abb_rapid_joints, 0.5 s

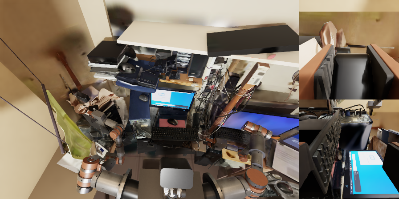R joints -19 46 -77 -85 -111 89 83, 362 -382 74, 22 98 1, 0 -1 100, 66. L joints 53 92 83 121 78 -80 69, 437 582 353, 38 92 1, 0 -1 100, 27. Camera -86 77 1183, 63 4 -77, 5 -100 -2
T_ROB_R: MoveAbsJ [-19.0,46.2,-76.8,-84.9,-110.7,89.1,82.5], vmax, fine, tool0;
T_ROB_R: g_MoveTo 66.0;
T_ROB_L: MoveAbsJ [52.9,92.2,83.0,121.0,78.1,-80.3,69.0], vmax, fine, tool0;
T_ROB_L: g_MoveTo 27.2;

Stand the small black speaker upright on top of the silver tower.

T_ROB_R: g_MoveTo 66.2;
T_ROB_L: MoveAbsJ [52.4,92.8,83.7,120.9,78.9,-80.6,69.3], vmax, fine, tool0;
T_ROB_L: g_MoveTo 20.2;
